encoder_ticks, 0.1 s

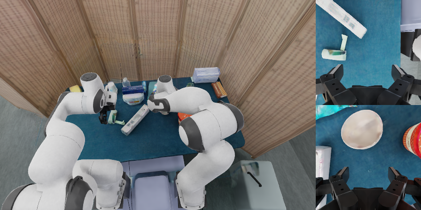R joints 31 1 -11 -141 0 141 0, 448 -86 158, 0 0 -100, -43 -90 0, 70. L joints 0 -40 1 -154 0 111 44, 319 253 302, -5 0 -100, -100 -2 5, 85. Camera -160 -35 1172, 54 -1 -84, -1 -100 1
2402,2058,1924,447,2048,3657,2053,70,2047,1591,2056,291,2053,3316,2550,85

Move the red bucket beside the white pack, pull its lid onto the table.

2376,2027,1903,426,2040,3648,1990,70,2047,1591,2056,291,2053,3316,2550,85
